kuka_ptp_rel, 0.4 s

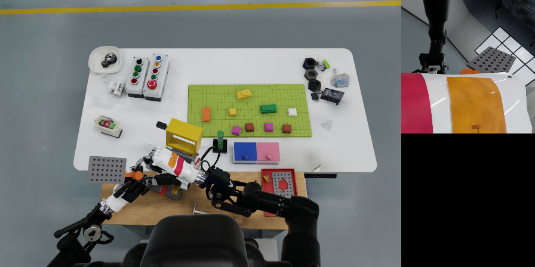R joints 47 -4 19 88 -82 -25 17, 286 171 316, -54 84 9, 63 32 71, 23, tips -71 112 181, -80 165 200, -69 120 145, -87 120 134, -108 124 127. L joints 11 39 -58 -97 13 -41 -21, 286 184 285, 2 -31 95, 79 -58 -21, 38, tips -1 137 172, 4 199 183, 17 144 132, 32 153 122, 53 161 116. Camera 19 -29 1207, 41 2 -91, 2 -100 -2

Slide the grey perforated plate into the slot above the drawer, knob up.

R: PTP_REL {A1 -2.71, A2 -4.22, A3 -0.56, A4 3.27, A5 -2.21, A6 -2.34, A7 0.74}
R: GRIP(8.2)
L: PTP_REL {A1 1.64, A2 0.32, A3 -2.17, A4 0.56, A5 5.30, A6 1.82, A7 -2.30}
L: GRIP(44.4)
